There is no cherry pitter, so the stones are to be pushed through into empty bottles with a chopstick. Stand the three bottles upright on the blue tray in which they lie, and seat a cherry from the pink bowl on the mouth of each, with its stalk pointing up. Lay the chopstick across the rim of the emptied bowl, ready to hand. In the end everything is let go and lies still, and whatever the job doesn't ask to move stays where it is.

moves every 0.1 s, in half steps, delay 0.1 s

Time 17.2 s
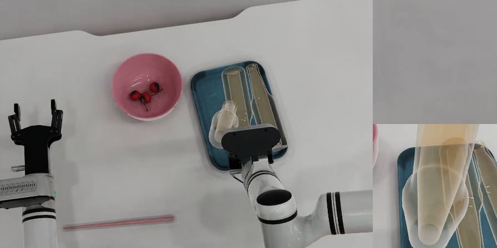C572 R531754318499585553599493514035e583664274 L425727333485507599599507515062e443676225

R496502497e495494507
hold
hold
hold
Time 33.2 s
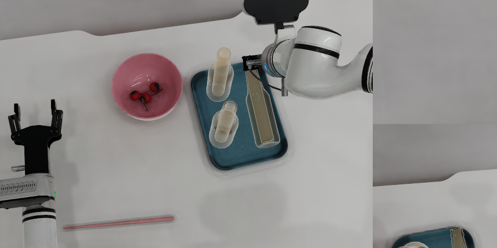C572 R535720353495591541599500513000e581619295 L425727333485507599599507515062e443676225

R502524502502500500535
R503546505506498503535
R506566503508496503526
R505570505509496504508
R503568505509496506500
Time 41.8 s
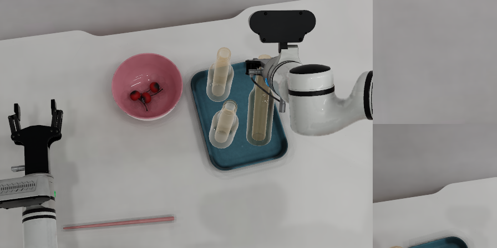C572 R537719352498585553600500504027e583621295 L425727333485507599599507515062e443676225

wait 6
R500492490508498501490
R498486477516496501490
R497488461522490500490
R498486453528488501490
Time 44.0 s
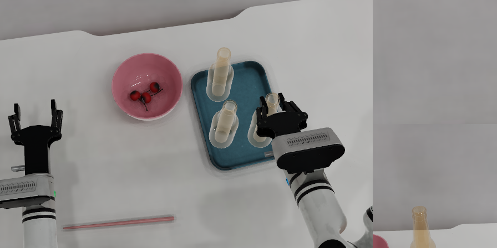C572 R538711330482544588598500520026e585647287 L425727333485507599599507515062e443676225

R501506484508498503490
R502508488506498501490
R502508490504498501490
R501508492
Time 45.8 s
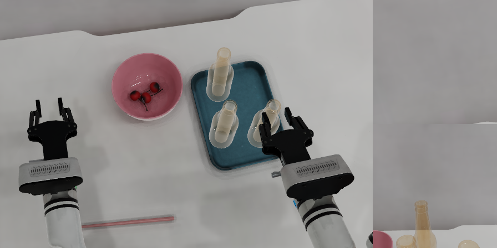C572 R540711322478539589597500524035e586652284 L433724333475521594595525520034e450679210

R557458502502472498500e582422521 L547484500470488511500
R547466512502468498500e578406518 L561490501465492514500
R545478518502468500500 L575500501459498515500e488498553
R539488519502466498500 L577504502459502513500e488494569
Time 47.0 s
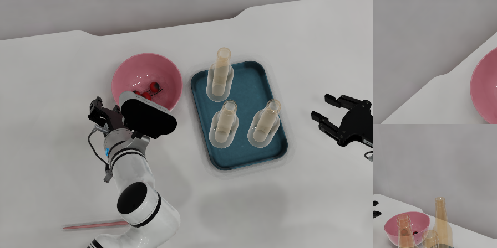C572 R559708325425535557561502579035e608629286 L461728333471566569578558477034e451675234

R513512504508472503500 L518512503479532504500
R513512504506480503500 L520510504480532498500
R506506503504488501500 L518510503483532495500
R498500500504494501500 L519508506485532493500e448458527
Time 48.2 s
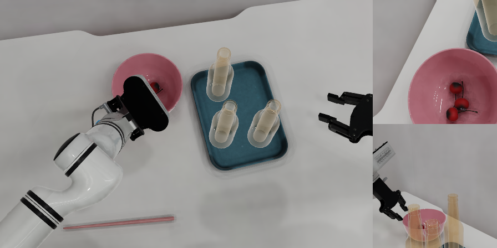C572 R562711326415531543546500589035e609639282 L472735333508584553555541427034e433660247

hold
hold
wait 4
L508500514501494494500
L516500525502486490500
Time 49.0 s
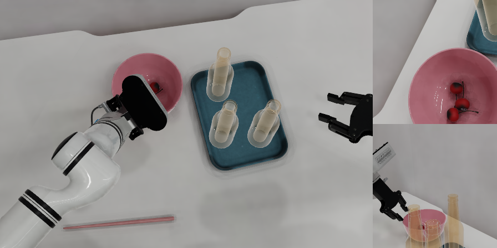C572 R562711326415531543546500589035e609639282 L472735334508584553556540428034e434660247

L523502533503478482500
L526502535504474476500
L522508535503470474500
L523510533503470474500
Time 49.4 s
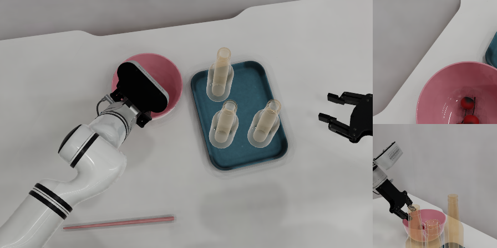C572 R562710326415531544546500589035e609639282 L475736340510582556571533439034e438662248

L523516531503472474500
L521518530503472474500
L519524528503472474500
L518526526503472472500e523502508
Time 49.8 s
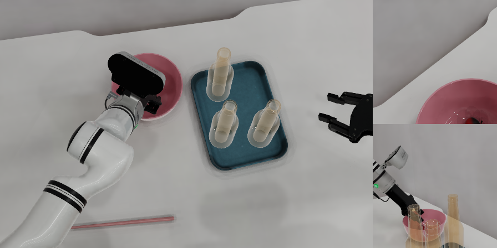C572 R562710326415531544546500589035e609639282 L479739348513578561589518458034e445664249

L515528519501472472500e517500507
L511526516501476474500
L510526512500476476500
L508524510500478476500
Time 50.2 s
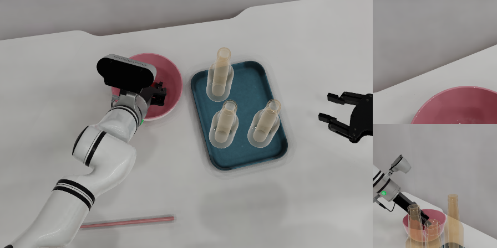C572 R562710326415531544546500589035e609639282 L481744351515575564597502475034e449665250

L509524506501488486500
L507524505499494494500
L509522506e513486521
L507518505e509484520
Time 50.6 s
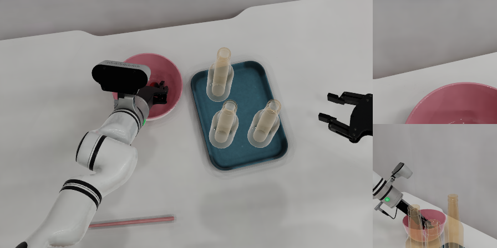C572 R562710326415531544546500589035e609639282 L482748353517573566598493483034e453665251

L499514504
L499514504
L504516503
L508516501
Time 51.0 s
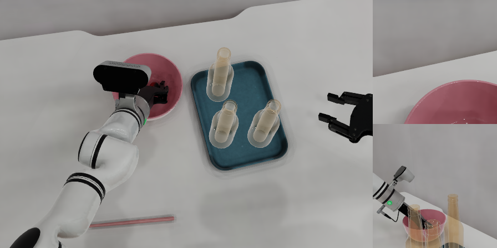C572 R562710326415531543546500589035e609639282 L482752354517573566598494483034e456662255

L504512501
L504506499
L504502499
L507502497
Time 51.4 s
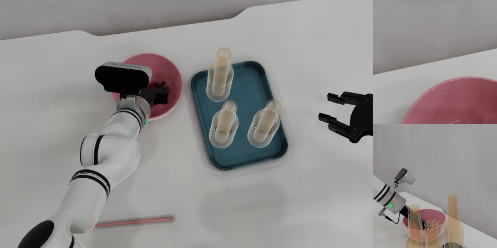C572 R562710326415531544546500589035e609639282 L481753355516573566598494483034e459661256

L507502497
L507502497
L504502499
hold
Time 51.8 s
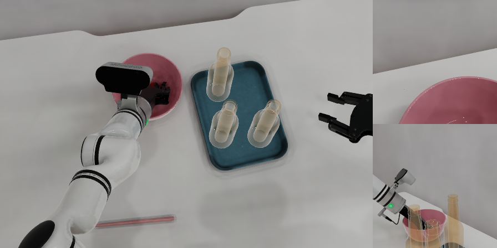C572 R562710326415531543546500589035e609639282 L482753354517573566598493483034e459661256

hold
hold
hold
L500500500500500500495
L500500500500500500495
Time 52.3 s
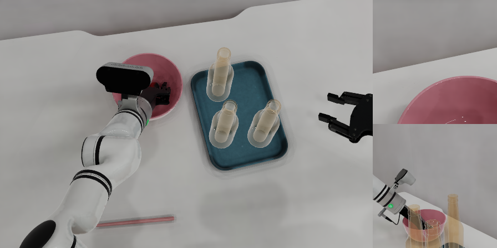C572 R562710326415531543546500589035e609639282 L482753354517573566598493483033e460661256

L500500500500500500494
L500500500500500500494
L500500500500500500494
L500500500500500500494
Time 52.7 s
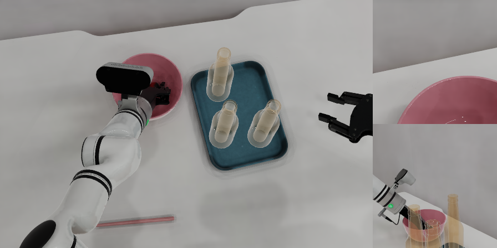C572 R562710326415531544546500589035e609639282 L482753354517573566598493483024e460661256

L500500500500500500494
L500500500500500500494
L500500500500500500495
L500500500500500500495
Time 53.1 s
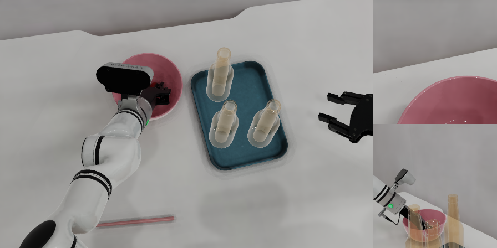C572 R562710326415531543546500589035e609639282 L482753354517573566598493483022e459661256

L500488500500508500507
L500476498500516500500
L494456491502518500500
L491444482500516500500
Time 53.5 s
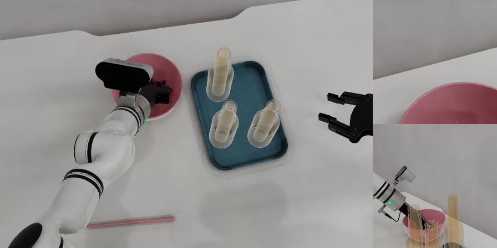C572 R562710326415531543546500589035e609639282 L483748354523573564597491476022e452661254

L490436466499518504500
L488432453498514502500
L486446443493520505500
L485458438489524504500
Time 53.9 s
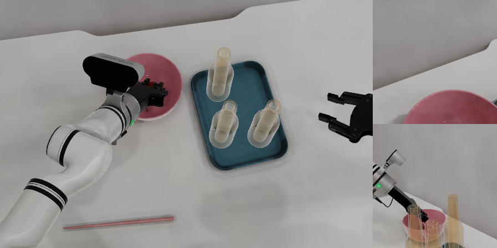C572 R562710326415531543546500589035e609639282 L482737347529574561593492465022e438661249

L487476457491518503500
L488490476495510503500
L493498481496508501500
L493496482496508501500
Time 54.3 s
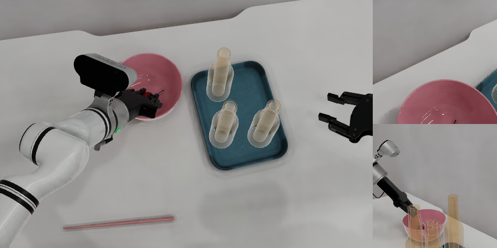C572 R562710326415531543546500589035e609639282 L481732339535577553588492454022e429656247

L491496484496506501500
L494496487497506504500
L496500491
L495502495
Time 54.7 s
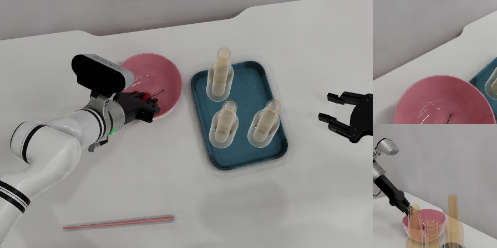C572 R562710326415531543546500589035e609639282 L481731337536579550587491451022e427655247

L494502497
L496502497
L496502497
L496502497
L496500497
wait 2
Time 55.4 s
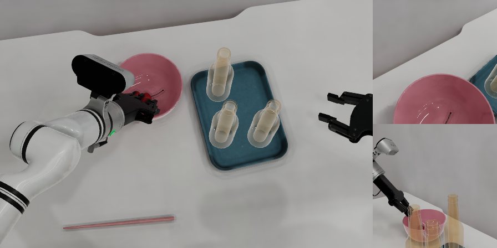C572 R562710326415531543546500589035e609639282 L480731336536579550587492451022e427655247

hold
L496502479498500500500
L492502456
L489504437496500501500
L490504429
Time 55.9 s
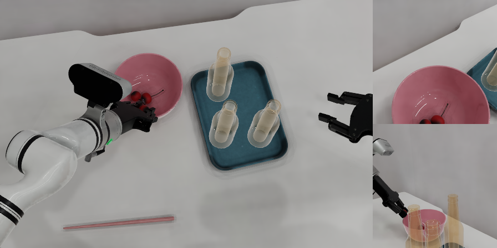C572 R562710326415531543546500589035e609639282 L479731331535579549587491452022e424656243

L494504444
L495516448496502499500
L493524448
L494534454496502501500
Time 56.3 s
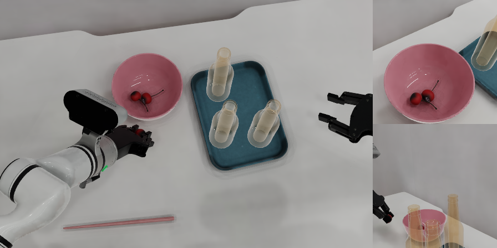C572 R562710326415531543546500589035e609639282 L477734317536581547587490451022e420658234

L496538465
L502536480498500500500
L501540484496500499500
L503534492496500499500
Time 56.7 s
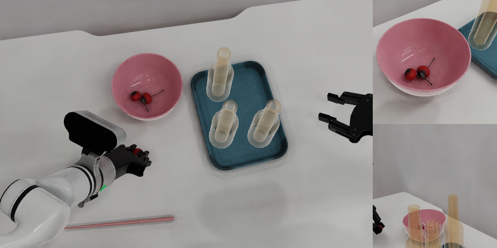C572 R562710326415531543546500589035e609639282 L476741312535582545587490451022e420660231

L505530495496500499500
L507526497496502499500
L506524499
L504524499496500499500
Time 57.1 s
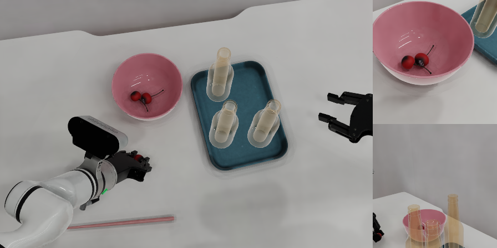C572 R562710326415531543546500589035e609639282 L476747311535584542586489451022e421661231

L507524497
L506512501
L506510501
L506512501
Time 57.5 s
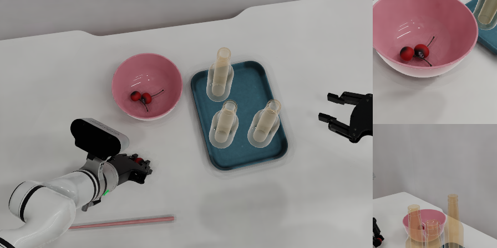C572 R562710326415531543546500589035e609639282 L476751311535584541586488451022e423662232

L506514499
L506514499
L504514501
L506514499
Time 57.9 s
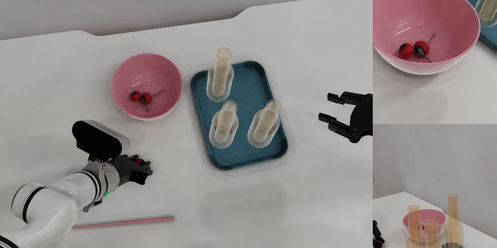C572 R562710326415531543546500589035e609639282 L476754311535584541586488451022e424663232

L506510499
L506504501
L504500501
L504498501
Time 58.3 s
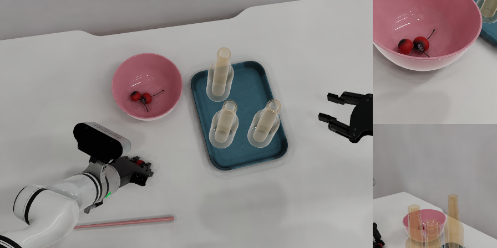C572 R562710326415531543546500589035e609639282 L476756310535584541586488451022e425663233

L504498501
L504498501
L504498501
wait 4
L500500500498500500517
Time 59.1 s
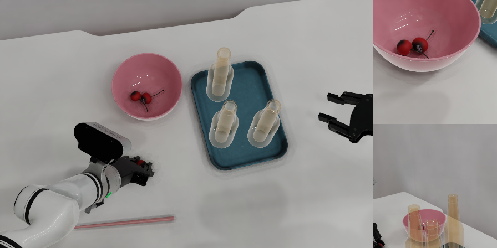C572 R562710326415531543546500589035e609639282 L477755310535584541586488451022e425663233

L500500500498500500517
L494496499486504501512
L489492496473510505500
L483484503468512506500
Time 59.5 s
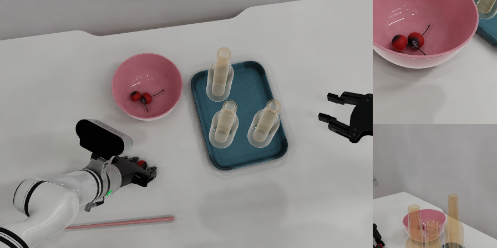C572 R562710326415531543546500589035e609639282 L477755309536588531584484449038e427660239

L484482501467512504500
L486488501465510504500
L490494500465508504500
L500496500471480501500
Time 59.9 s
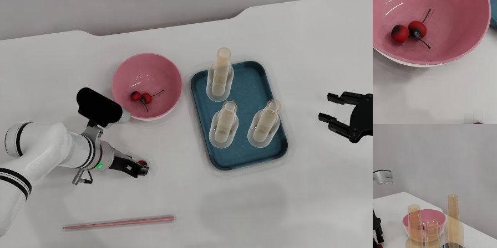C572 R562710326415531543546500589035e609639282 L473754309534594509580476446038e433654253

L502496500476452498500
L502498498474432495500
L502498500468414496500
L502498500468412496500
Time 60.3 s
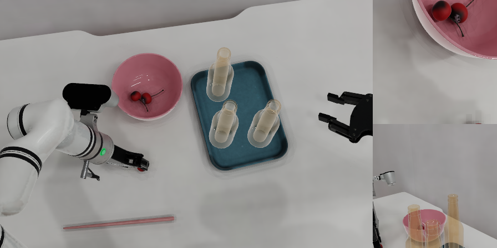C572 R562710326415531543546500589035e609639282 L473753309534594503594467489038e439652258

L502498498468412496500
L502498500468412496500
L500498502468412496500
L500498500468412496500e507510495
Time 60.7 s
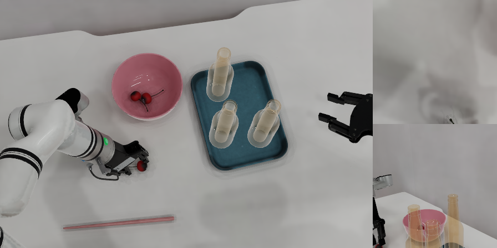C572 R562710326415531543546500589035e609639282 L473753309534594503576470558038e439652258

L504498499468412496500e509512496
L506498499468412496500
L506498499468414496500
L504498499474432495500
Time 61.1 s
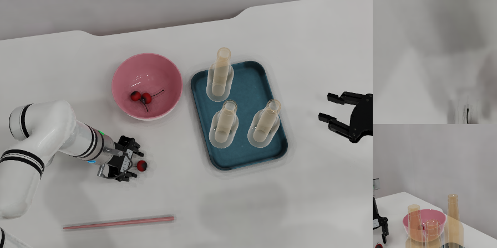C572 R562710326415531543546500589035e609639282 L473753309533594503521489597038e440654257

L502498500482450497500
L502498500490474498500
hold
hold
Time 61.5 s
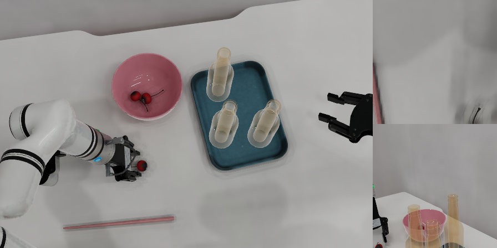C572 R562710326415531543546500589035e609639282 L473753309534594503490500600038e441654258

hold
hold
L506504501500510498500
L508510499500516498500
L510512500498514498500
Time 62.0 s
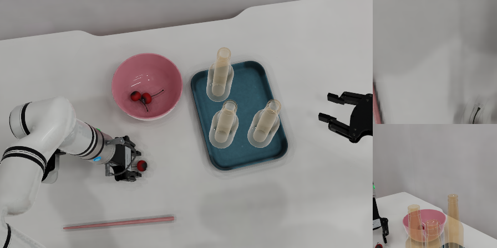C572 R562710326415531543546500589035e609639282 L474754309534594502496500600038e443653259

L508510499498510498500
L508510501
L506512503
L504508503
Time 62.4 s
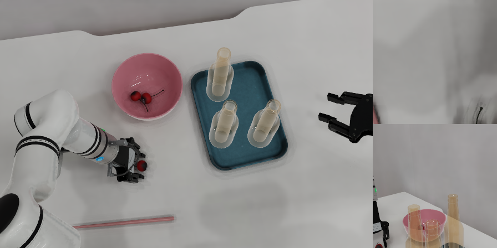C572 R562710326415531543546500589035e609639282 L476756308535594500502500600038e452650264

hold
hold
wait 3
L500500500500500500495
L500500500500500500495
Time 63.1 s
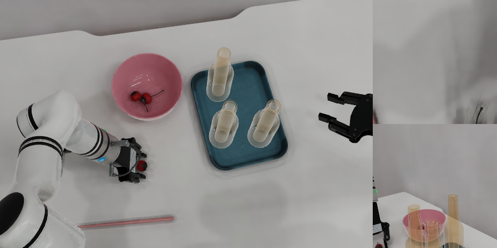C572 R562710326415531543546500589035e609639282 L476757308535594500502499600037e453650264

L500500500500500500494
L500500500500500500494
L500500500500500500494
L500500500500500500494
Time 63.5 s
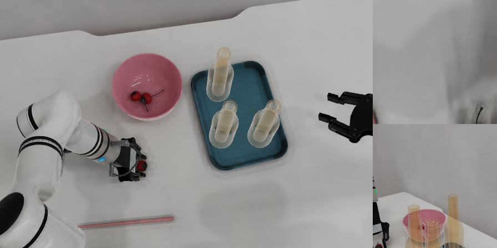C572 R562710326415531543546500589035e609639282 L476757308535594500502499600028e453650264

L500500500500500500494
L500500500500500500494
L500500500500500500494
L500500500500500500494
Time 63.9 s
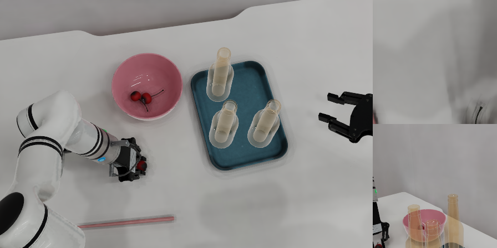C572 R562710326415531543546500589035e609639282 L476757308535594500502499600023e453650264

L500500500500500500495
L500500500500500500495
L501476496502502500507
L504454491
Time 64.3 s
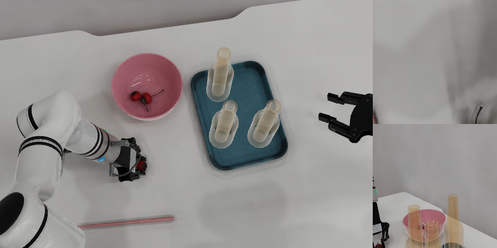C572 R562710326415531543546500589035e609639282 L476756308536593500502500600023e451650263

L501430492514510499500e367530427
L505414483525522498500e374522422
L509398485531530497500e393506430
L508394489533534496500e415496442
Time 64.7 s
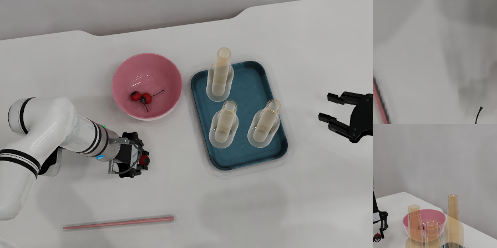C572 R562710326415531543546500589035e609639282 L479741308538592507511488599023e433653254

L507404495533530498500
L506414501531526499500
L508414501531526499500
L508414503530526501500
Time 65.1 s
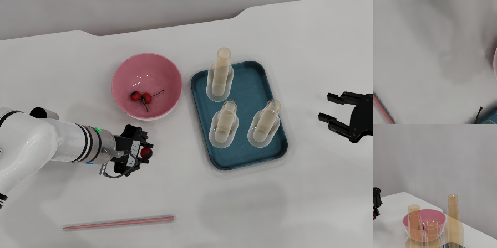C572 R562710326415531543546500589035e609639282 L481724308542589518528468591023e422651246

L510414502530524501500
L510414502530524503500
L510414502532524504500
L509414504532522504500e480486484
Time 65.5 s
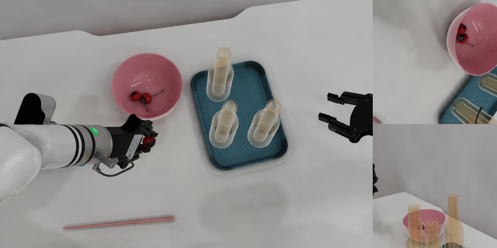C572 R562710326415531543546500589035e609639282 L484704309546583531545448573023e416647242

L519418506531522506500e489488494
L529422507533522508500
L545440508531520508500
L557456512529518507500
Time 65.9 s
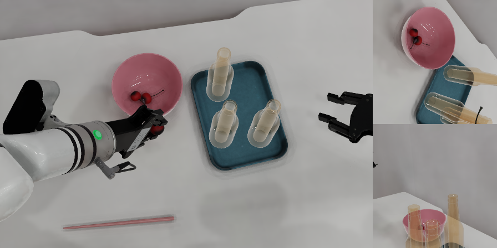C572 R562710326415531543546500589035e609639282 L489690310548578540555437555023e414645242

L548474507519514506500
L554486506519514506500
L563494511525514509500
L558496504521514506500
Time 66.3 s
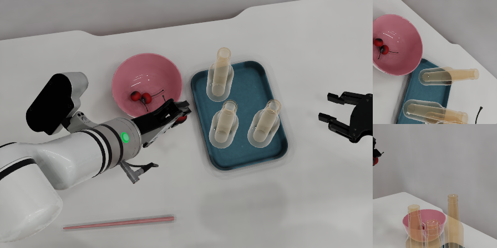C572 R562710326415531543546500589035e609639282 L501685314549572550564432536023e419646246

L558500506521514506500
L563502511525514509500
L560500505519514507500
L560500505519512507500
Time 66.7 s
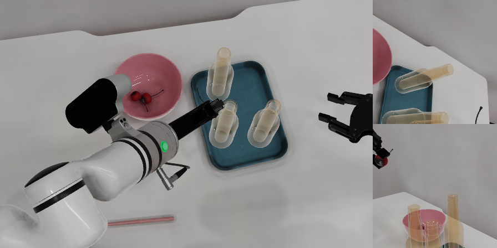C572 R562710326415531543546500589035e609639282 L511685315550567555570431521023e425650250

L565500512525512511500
L558502504519512507500
L555506508523512510500
L560512515530512514500
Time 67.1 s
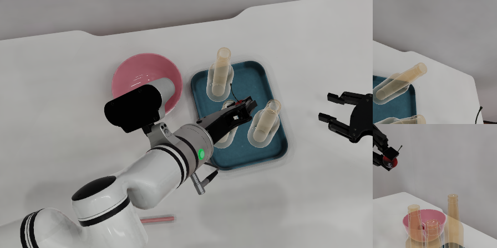C572 R562710326415531543546500589035e609639282 L523685319550560562576435502023e434654253

L565520512532516514500
L553526512532514516500
L536532513531512518500
L530532512531512518500
